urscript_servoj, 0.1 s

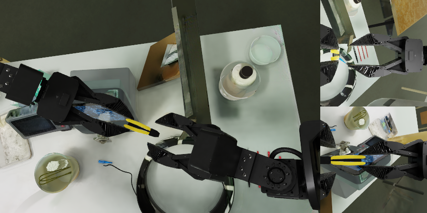R joints 82 -119 -89 -147 -104 34 -18, 301 42 338, 27 75 -60, 94 -34 -1, 42. L joints 55 108 53 -119 63 4 -63, 323 100 356, -29 -79 -54, -94 35 0, 18. Camera 284 -1 840, 14 7 -99, 0 -100 -7
servoj([1.4302, -2.0738, -1.5602, -2.5704, -1.8106, 0.6002, -0.3193]) # right
rq_move(140) # right
servoj([0.9681, 1.8865, 0.9169, -2.0714, 1.1065, 0.0658, -1.1048]) # left
rq_move(204) # left

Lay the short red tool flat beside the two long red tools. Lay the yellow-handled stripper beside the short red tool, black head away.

servoj([1.4416, -2.1040, -1.5508, -2.5543, -1.8002, 0.5936, -0.3382]) # right
rq_move(255) # left
